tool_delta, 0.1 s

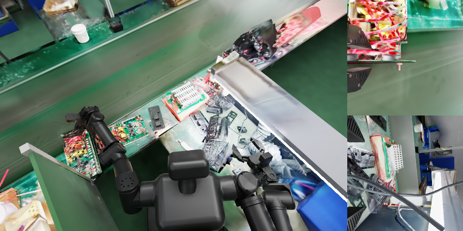R 344 1043 430, -35 26 90, 93 4 36, 108. L -685 1231 573, -55 79 -26, -43 -1 90, 35. Camera 1278, -2 87 49, 100 2 0

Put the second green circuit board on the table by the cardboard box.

L498500491499499499514
